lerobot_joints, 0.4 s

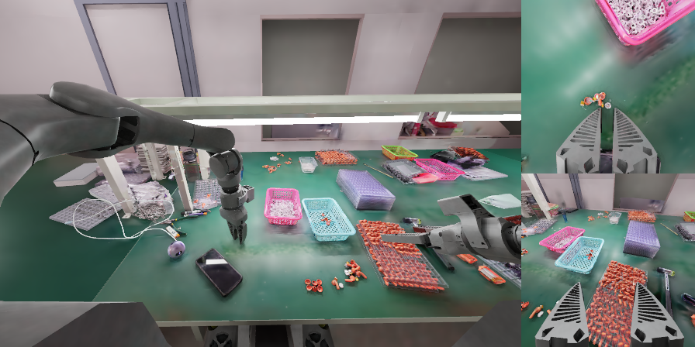R joints -129 -42 57 -137 51 -65 22, 166 -420 131, 71 18 -68, 25 -97 0, 118. L joints -16 27 121 -80 -127 62 20, 255 115 18, 3 -3 -100, -62 -79 1, 26. Base. Camera -242 24 570, 88 0 -47, 0 -100 -1
{"right_j1.pos": -129.2, "right_j2.pos": -42.3, "right_j3.pos": 56.7, "right_j4.pos": -137.2, "right_j5.pos": 51.3, "right_j6.pos": -64.6, "right_j7.pos": 22.4, "right_grip.pos": 99, "left_j1.pos": -16.2, "left_j2.pos": 26.6, "left_j3.pos": 120.7, "left_j4.pos": -80.3, "left_j5.pos": -126.7, "left_j6.pos": 62.1, "left_j7.pos": 19.8, "left_grip.pos": 22, "forward.pos": 0.0, "left.pos": 0.0, "turn_left.pos": 0.0}

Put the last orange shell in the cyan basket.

{"right_j1.pos": -129.2, "right_j2.pos": -42.3, "right_j3.pos": 56.7, "right_j4.pos": -137.2, "right_j5.pos": 51.3, "right_j6.pos": -64.6, "right_j7.pos": 22.4, "right_grip.pos": 99, "left_j1.pos": -15.8, "left_j2.pos": 25.5, "left_j3.pos": 120.5, "left_j4.pos": -78.6, "left_j5.pos": -126.3, "left_j6.pos": 62.2, "left_j7.pos": 19.3, "left_grip.pos": 23, "forward.pos": 0.0, "left.pos": 0.2, "turn_left.pos": 0.0}
